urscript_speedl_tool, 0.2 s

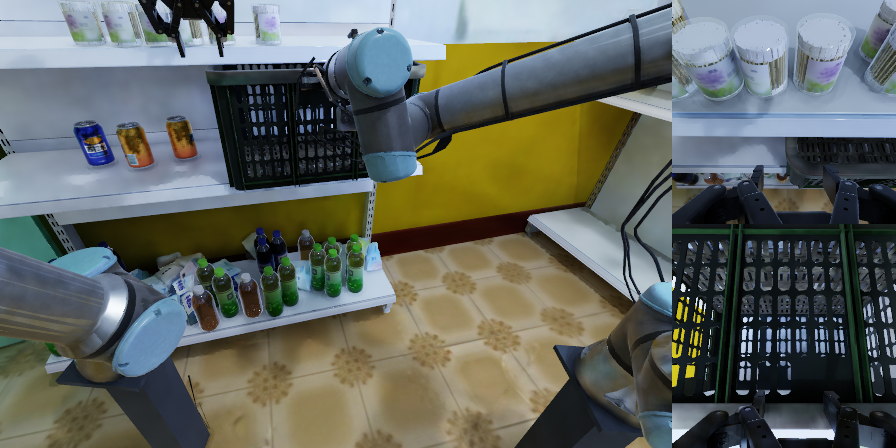R -18 125 708, -24 24 94, -97 -1 -24, 62. L -247 59 651, -14 85 50, 97 2 25, 62. Camera 1086, 0 57 82, 100 0 0

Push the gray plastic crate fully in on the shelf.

speedl(in_tool([-0.012, 0.000, 0.050, 0.03, -0.06, 0.01]), a=5) # right
rq_move(77) # right
speedl(in_tool([0.000, 0.000, 0.000, 0.00, 0.00, 0.00]), a=5) # left
rq_move(76) # left
